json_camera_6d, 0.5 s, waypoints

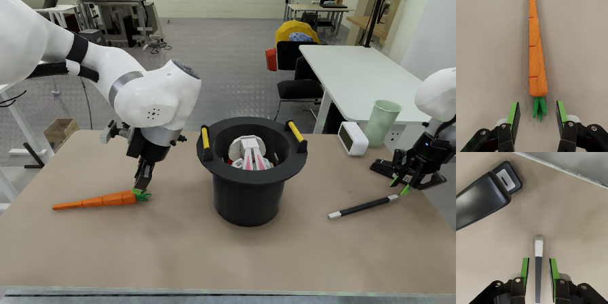R 481 99 707, -26 81 53, 32 59 -74, 26. L -244 85 685, -47 74 49, -15 -61 77, 48. Camera 562, 1 -78 -62
{"right": {"position": [0.481, 0.099, 0.707], "rotation": [0.912, 0.018, 0.410, 0.321, 0.590, -0.741], "gripper": 0.026}, "left": {"position": [-0.244, 0.085, 0.685], "rotation": [-0.871, -0.285, -0.399, -0.154, -0.613, 0.775], "gripper": 0.048}}

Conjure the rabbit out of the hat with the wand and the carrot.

{"right": {"position": [0.474, 0.122, 0.724], "rotation": [0.905, 0.014, 0.425, 0.335, 0.592, -0.733], "gripper": 0.026}, "left": {"position": [-0.261, 0.113, 0.704], "rotation": [-0.872, -0.284, -0.398, -0.155, -0.612, 0.775], "gripper": 0.048}}
